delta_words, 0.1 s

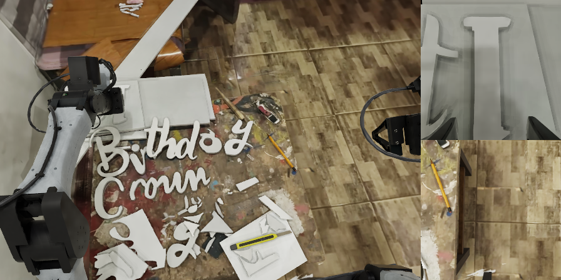R 368 488 253, -10 88 47, 98 1 17, 98. L -278 675 446, -6 81 58, 99 0 10, 42. Camera 800, 0 90 43, 100 0 0

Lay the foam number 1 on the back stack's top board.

R right 0 tipaway 0 L up 20 near 3 tipaway 1 open 1
